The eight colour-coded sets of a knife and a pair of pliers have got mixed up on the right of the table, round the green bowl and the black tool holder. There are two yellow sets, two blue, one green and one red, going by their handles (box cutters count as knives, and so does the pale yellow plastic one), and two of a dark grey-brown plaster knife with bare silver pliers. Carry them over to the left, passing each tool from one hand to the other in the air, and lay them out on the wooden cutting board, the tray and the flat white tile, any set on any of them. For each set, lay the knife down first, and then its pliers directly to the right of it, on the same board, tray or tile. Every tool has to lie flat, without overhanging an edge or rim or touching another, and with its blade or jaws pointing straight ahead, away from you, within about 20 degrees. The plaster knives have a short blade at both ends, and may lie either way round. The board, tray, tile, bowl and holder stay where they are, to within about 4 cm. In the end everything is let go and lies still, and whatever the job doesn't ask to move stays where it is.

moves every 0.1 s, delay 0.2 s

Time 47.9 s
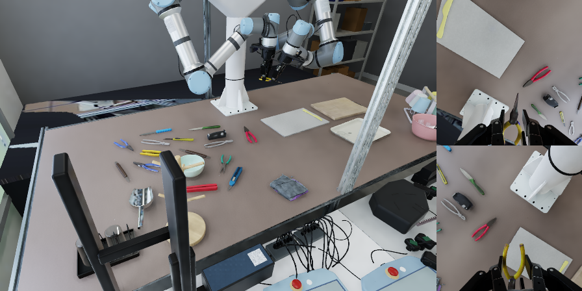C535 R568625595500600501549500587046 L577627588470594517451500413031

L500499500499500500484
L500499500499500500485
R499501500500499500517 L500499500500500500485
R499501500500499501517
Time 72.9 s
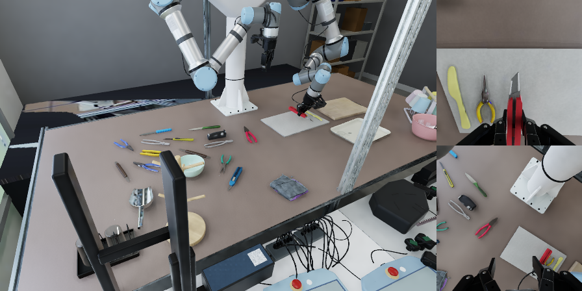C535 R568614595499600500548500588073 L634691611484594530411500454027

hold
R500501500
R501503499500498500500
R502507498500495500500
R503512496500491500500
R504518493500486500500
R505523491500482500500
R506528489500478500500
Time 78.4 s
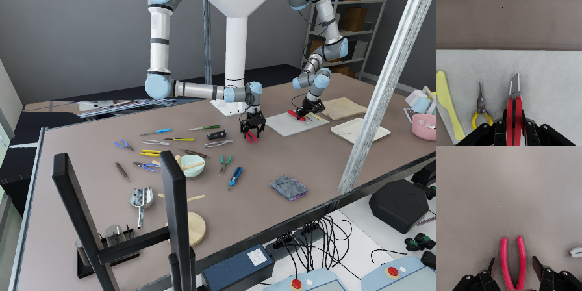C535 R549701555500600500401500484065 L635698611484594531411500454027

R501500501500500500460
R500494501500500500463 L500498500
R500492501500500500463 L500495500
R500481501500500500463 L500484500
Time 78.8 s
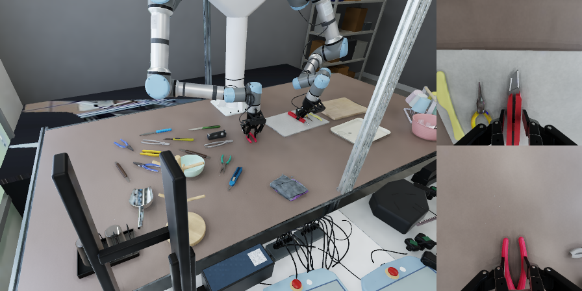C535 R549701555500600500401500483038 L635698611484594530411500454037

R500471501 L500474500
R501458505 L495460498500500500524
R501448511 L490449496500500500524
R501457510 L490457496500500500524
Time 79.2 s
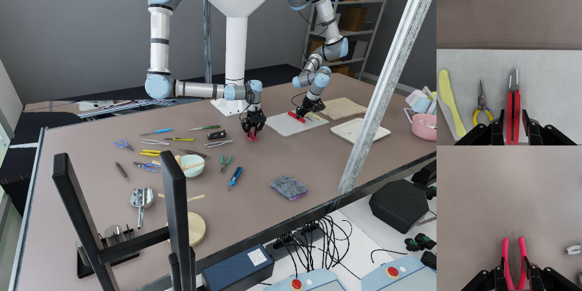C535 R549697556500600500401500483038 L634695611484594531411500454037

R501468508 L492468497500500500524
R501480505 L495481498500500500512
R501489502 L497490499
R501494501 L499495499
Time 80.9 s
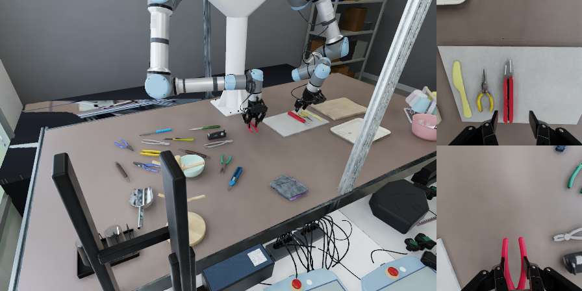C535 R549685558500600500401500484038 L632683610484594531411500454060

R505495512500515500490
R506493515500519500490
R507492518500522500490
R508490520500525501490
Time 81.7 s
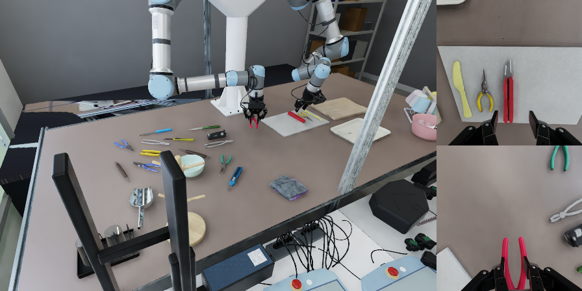C535 R552681564499600500401499513038 L632683610484594531411500454060

R509484527500537500490
R508484528500539500490
R508483529500540500490
R507482530500541501490
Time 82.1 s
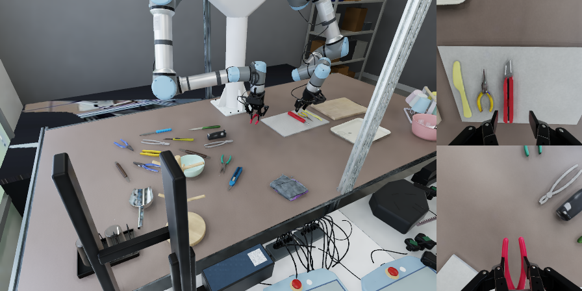C535 R554678570499600501409499541038 L632683610484594531411500454060

R507481530500542501490
R506481531500543501490
R506480531500543500490
R505480530500543500490
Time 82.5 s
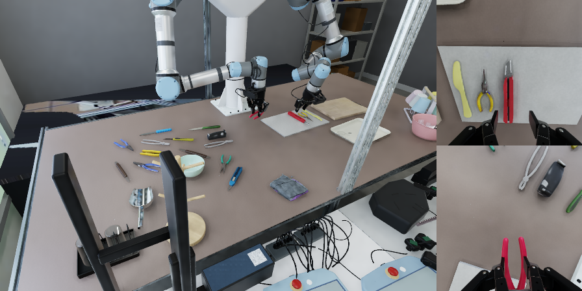C535 R556673576499600501428499569038 L632683610484594531411500454060

R504480530499543500490
R503480529499542500490
R502480528499542500490
R502481527499541500490
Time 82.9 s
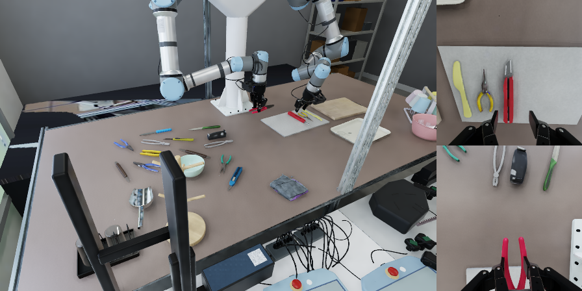C535 R558668583499600501457499590038 L632683610484594531411500454060

R501481526500540500490
R500482525500538500490
R500482524500536500490
R499483523500534500490
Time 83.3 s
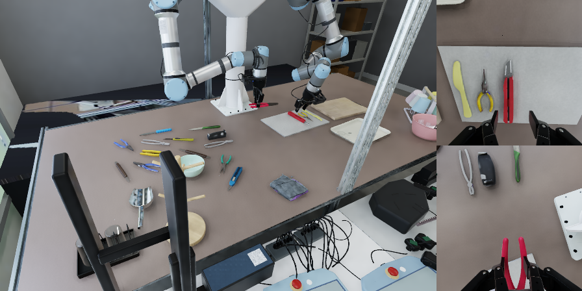C535 R558663590499600501490499600038 L632683610484594531411500454060

R499484522499532500490
R499486520499530500490
R499487518499527500490
R499489516500524500490
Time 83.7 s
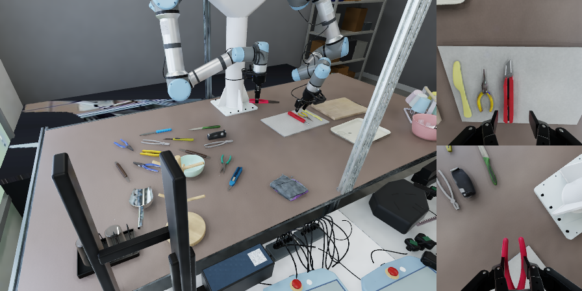C535 R558659595500600501519499598038 L632683610484594531411500454060

R499490514500521500490
R499492512500518500490
R499493509500514500490
R499495507500510500490
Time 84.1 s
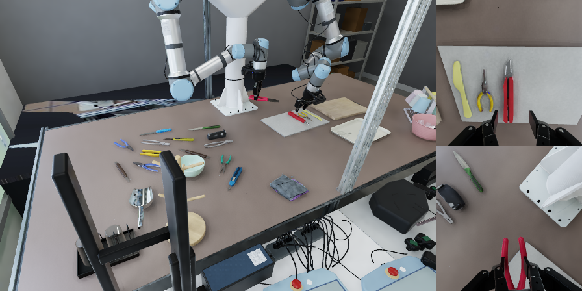C535 R558656599500600500540500592038 L632683610484594531411500454060

R499497505500506500490
R499499503500503500490
R499500502
hold
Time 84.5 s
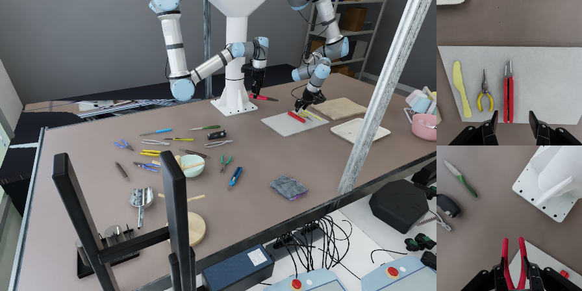C535 R558655600500600500548500588038 L632683610484594531411500454060

hold
hold
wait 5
L495497497500499500500
L483486489499495500500
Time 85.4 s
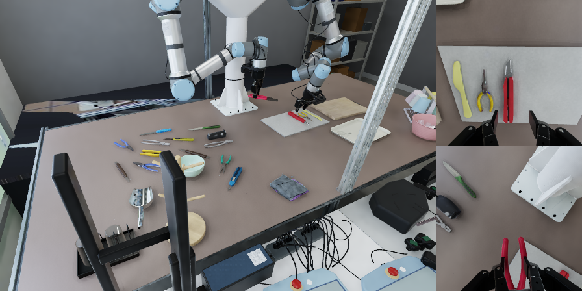C535 R558655601500600500549500587038 L632683610484594531411500454060

L464470477499489499500
L441449466498483499500
L421429457498477499500
L406411453499473500500
L423427464499478500500
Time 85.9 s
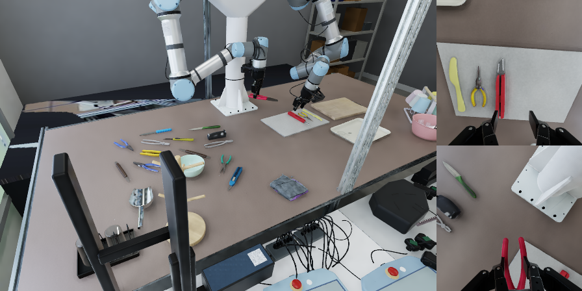C535 R558655601500600500549500587038 L625677606483594528415500447060

L419418466500476501500
L418412471500475501500
L415404474501473501500
L433423481501479501500
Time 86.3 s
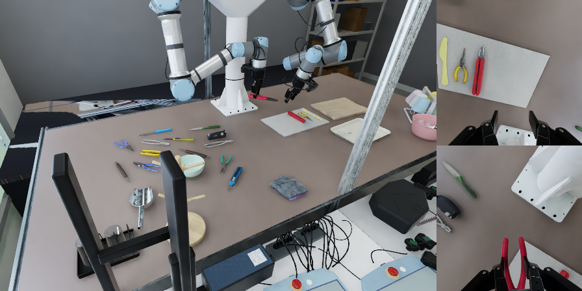C535 R558655601500600500549500587038 L605658596478595524428500431060

L438425486501480501500
L448435491501483501500
L458446494501486501500
L471462497501490501500
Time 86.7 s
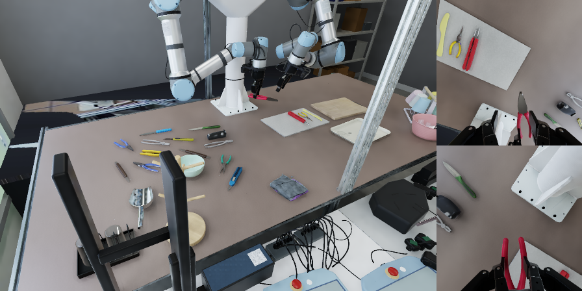C535 R558655601500600500549500587038 L587638591473594519442500418060

L482476498500494501500
L490487499
L494493500
L497496500
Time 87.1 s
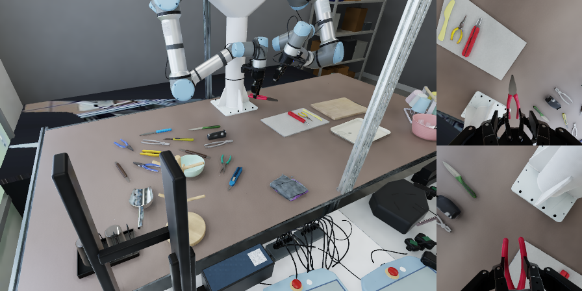C535 R558655601500600500549500587038 L579628590471594517450500413060

L498498500
L498498500
L498499500
L498499500
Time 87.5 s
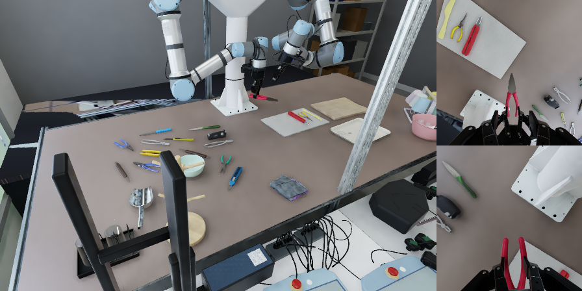C535 R558655601500600500549500587038 L579627590470594517451500413060

L498499500
L498499500
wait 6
R505484498
R510468495
R514453492499499500490
R517442490
R518436489
R519434488499498500490
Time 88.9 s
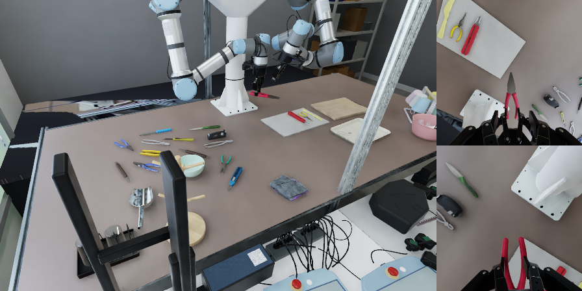C535 R560649600500600500549500587038 L578627590470594517451500413060

R517440490
R515448491
R511461493
R507472495
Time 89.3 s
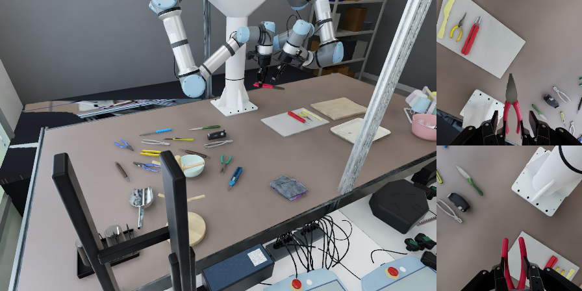C535 R564634597500600499548501588038 L578627590470594517451500413060

R504483497
R502490498
R501495499
R500498499
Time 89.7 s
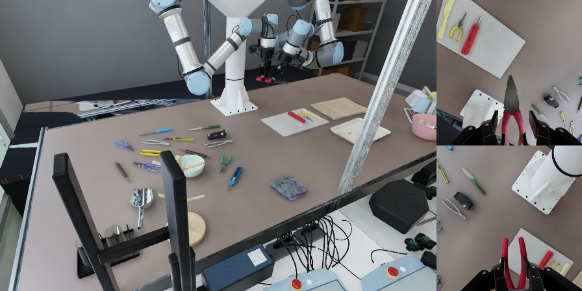C535 R566626596500600499547501588038 L578627590470594517451500413060

hold
hold
hold
L501500500500500500460
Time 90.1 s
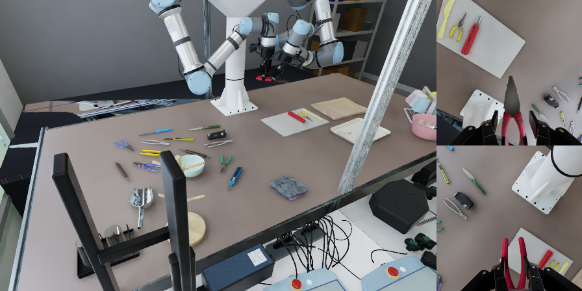C535 R567625595500600499547501588038 L578627590470594517451500413060

L501500500500500500460
L501500500500500500460
hold
L500499500500500500460
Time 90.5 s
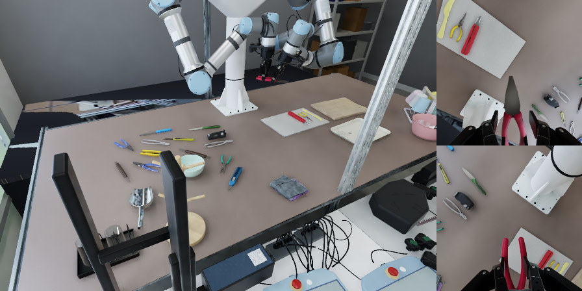C535 R567625595500600499547501588038 L578627590470594517451500413054

L500499500501500500465
L500499500501500500465
R499501499500500500528 L500499500500500500465
R499501499500500500528
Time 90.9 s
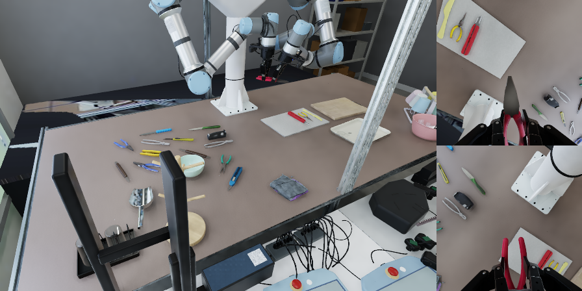C535 R567625596500600500547500588038 L578627590470594517451500413035

R499501499500500500528
R499501499500500501528
R499496500500500500520
R500491500
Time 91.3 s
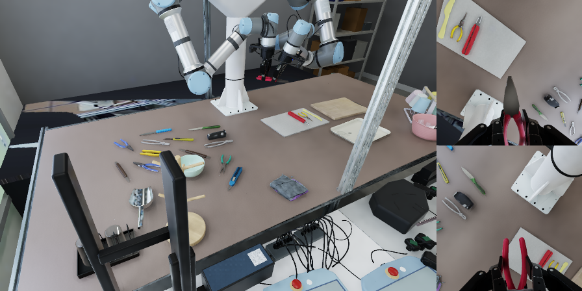C535 R567625596500600499547500588054 L578627590470594517451500413035

R500482500
R501472501
R501467501500500500476
R501464501500500500476
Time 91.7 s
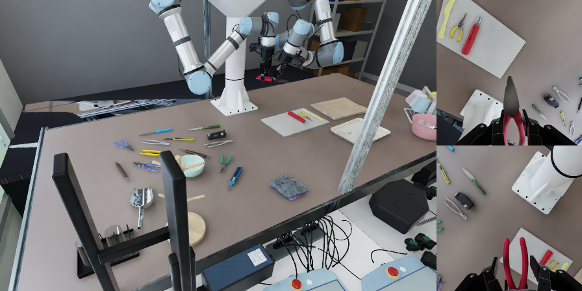C535 R566624595500600499547501588065 L578627590470594517451500413035

R500472501500500500476
R500480501
R500488501500500500492
R500493501
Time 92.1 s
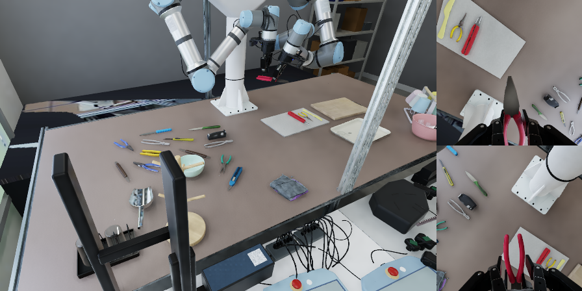C535 R566617595500600499547501588045 L578627590470594517451500413035

R501496500
R501497500
R501498500
hold
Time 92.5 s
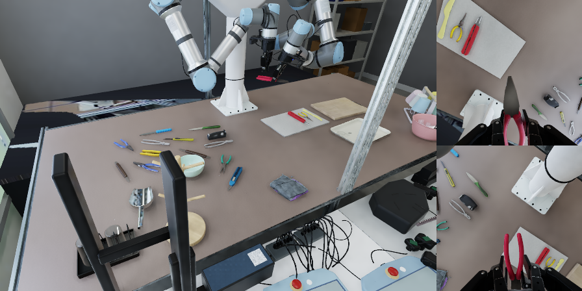C535 R566615595500600499547501588041 L578627590470594517451500413035

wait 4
L504508500500502500490
L514528499500507499490
L530557500500514499490
L551591503499522498490
L571619510499530499490
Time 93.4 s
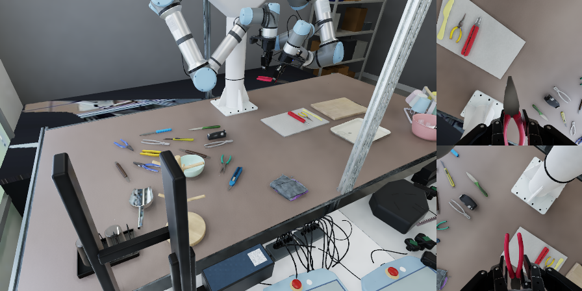C535 R567614595500600499547501588041 L579629590471594517449500414035

L561600510499525499490
L573612520500528499490
L581617529501530500490
L566593526501524500490
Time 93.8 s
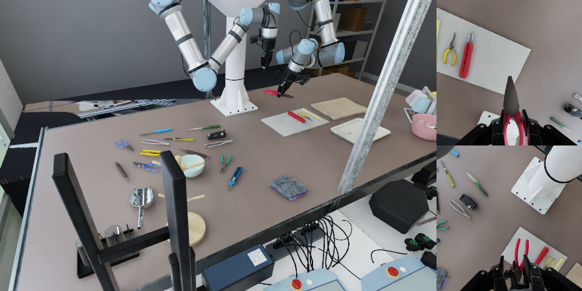C535 R567614595500600499547501588041 L593652591475594522433500426035

L572595533501525500490
L568586535501523501490
L559571532501519501490
L543551524501514500490
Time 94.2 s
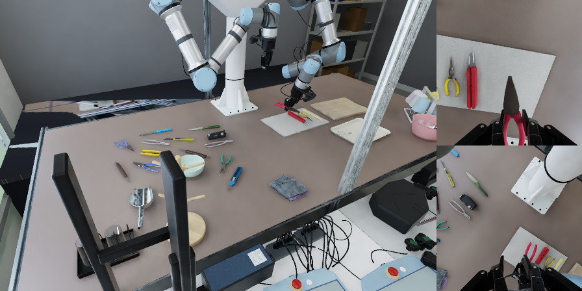C535 R567614595500600499547501588041 L609676597481594527418500442035

L527531516501509500490
L515517509501505500490
L508509504
L504505502
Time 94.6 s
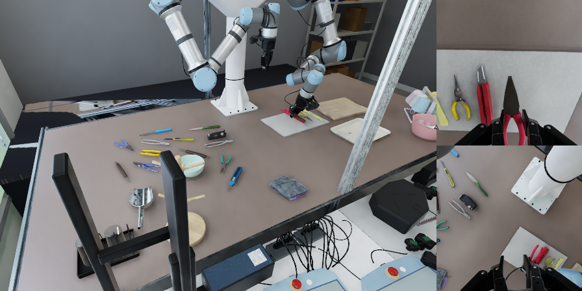C535 R567614595500600499547501588041 L621689603484594530411500454035

L503503501
L502502501
hold
hold
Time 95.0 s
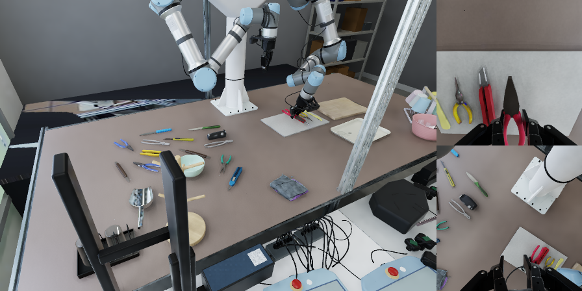C535 R567614595500600499547501588041 L622691603485594531411500455035

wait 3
R500501500
R499503500500502500500
R498507500500504500500
R497512499500508500500
R496518499501511499500
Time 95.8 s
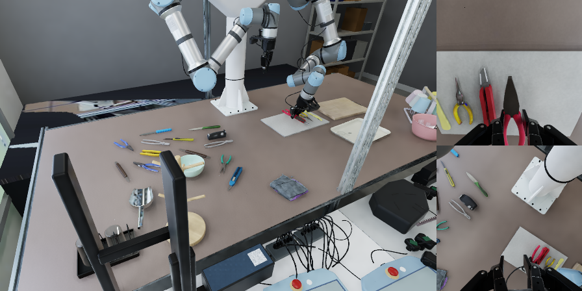C535 R566615595500600499548501588041 L622691604485594531411500455035

R494523499501514499500
R492529498501518499500
R490534498501521500500
R488538498500524500500
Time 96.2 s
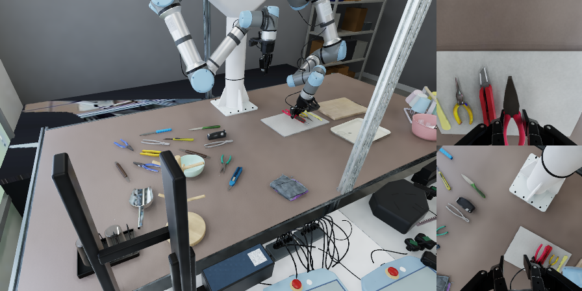C535 R566618595500600499555501584041 L622691604485594531411500455035

R486542498500527500500
R484546498500529499500
R481549497500531499500
R478552497500534499500
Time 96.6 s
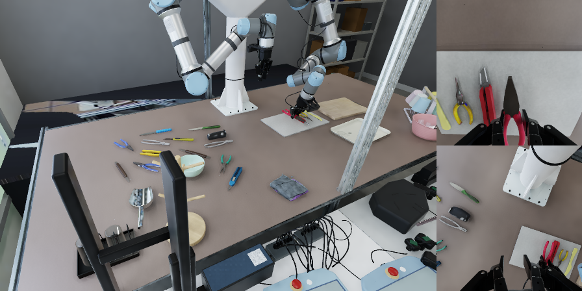C535 R563627594500600500570500572041 L622691604485594531411500455035

R475554497500536499500
R472555497501537499500
R469556497501539500500
R466557497501540500500
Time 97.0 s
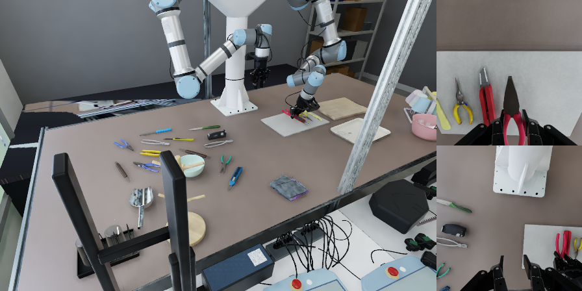C535 R558640593501600499587500550041 L622691604485594531411500455035

R464557497501541500500
R461556497500542500500
R459555497500543499500
R456554498500543499500
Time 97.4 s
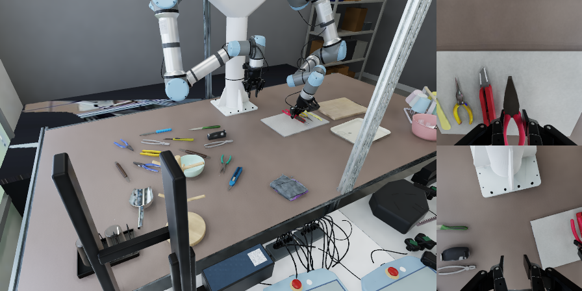C535 R550653592501600500598499519041 L622691604485594531411500455035

R454552498500543499500
R452550498501543500500
R451547498501543500500
R451544498501543500500
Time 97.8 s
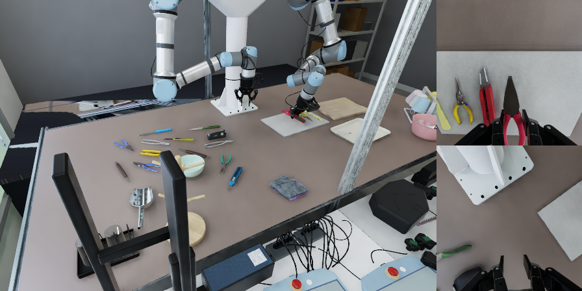C535 R540666591501600499599499483041 L622691604485594531411500455035

R450542498501542500500
R450539498500541500500
R450536498500540500500
R451533498500538500500
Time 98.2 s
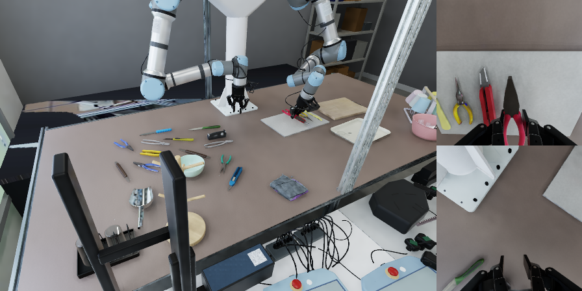C535 R528677591501600499586499449041 L622691604485594531411500455035

R453529498500537500500
R454526498501535500500
R456523498501533500500
R459520498501531500500
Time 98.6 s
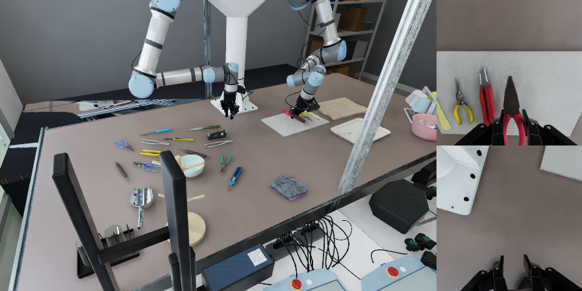C535 R516686590500600499565499424041 L622691604485594531411500455035

R462518498501529500500
R465515498500526500500
R469513499500523500500
R473510499500520500500
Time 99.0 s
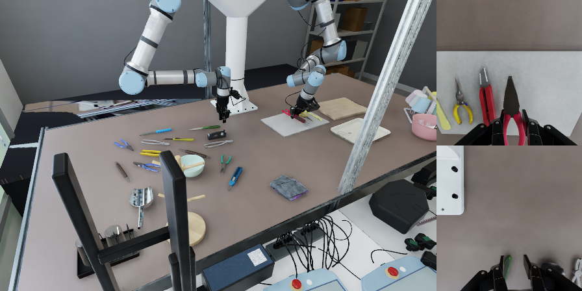C535 R506691590500600500543500410041 L622691604485594531411500455035

R478508499500516500500
R482506500501513500500
R488504500501509500500
R492503500500506500500
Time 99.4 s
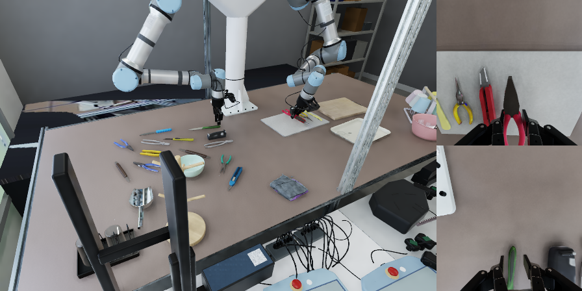C535 R499694589500600500527500404041 L622691604485594531411500455035

R496501501500503500500
R498501501
hold
hold
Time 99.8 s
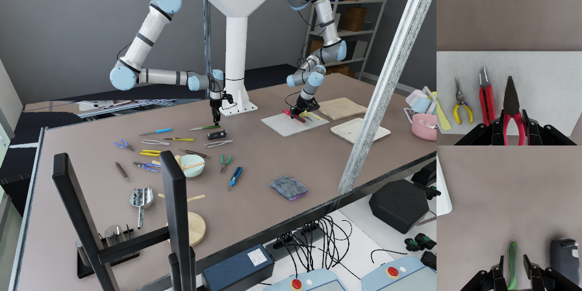C535 R497695589500600500521500402041 L622691604485594531411500455035

hold
R499504501 L499506499
R498508500 L498512499
R496512499 L498518499
R496513498 L497518499
R496513498 L497517500
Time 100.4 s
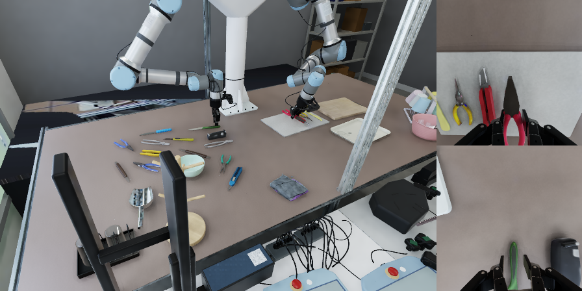C535 R496695589500600500521500402041 L622692603485594531411500455035

R498512499 L498515500
R498511499 L498513500
R499509500 L499511501
R500506500500500500460 L499508501500500500514
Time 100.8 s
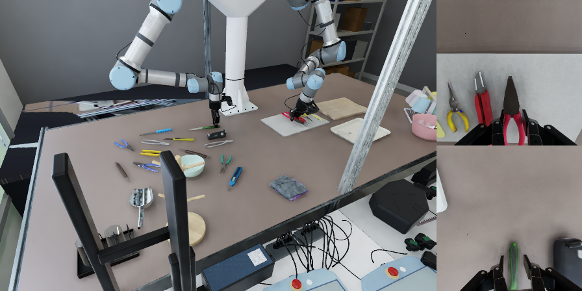C535 R496698589500600500521500402041 L622696603485594531411500455035

R500504500500500500460 L499505501500500500510
R500502500500500500460 L499503501500500500510
R501502500 L499502501500500500510
R501501500500500500476 L499502501500500500509
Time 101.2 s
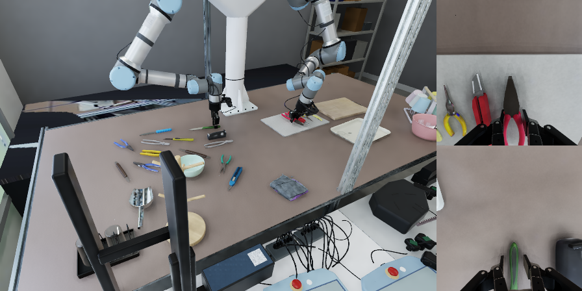C535 R495700589500600500521500402033 L622698603484594531411500455035

R500501500500500500483 L499502502
R500498500500500500483 L500499502
R499495500500500500483 L500496502
R499484500 L500485502
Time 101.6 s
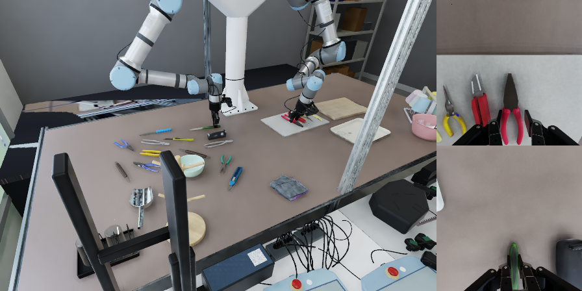C535 R496700589500600500521500402017 L622698603484594530411500455044

R499473500 L500475501
R505459501 L495461499500500500495
R511448502 L490450497501500500495
R510456502 L490458498501500500495
R509468502 L491469498
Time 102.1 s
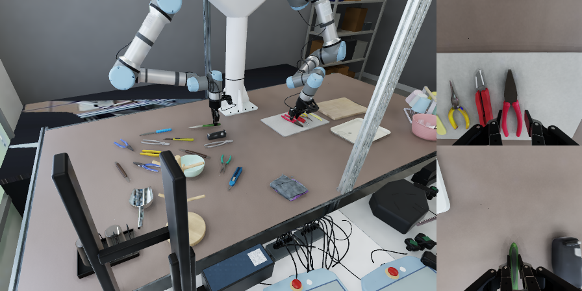C535 R496695589500600500521500402017 L621692603485594530411500455044

R505480501 L494481499
R503489500 L497490500
R502494500 L498495500
R501497500 L499498500
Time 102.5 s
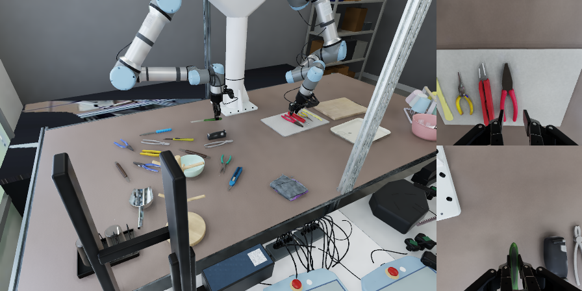C535 R498686589500600500521500402017 L619684602485594531411500455039

R501498500
hold
hold
hold
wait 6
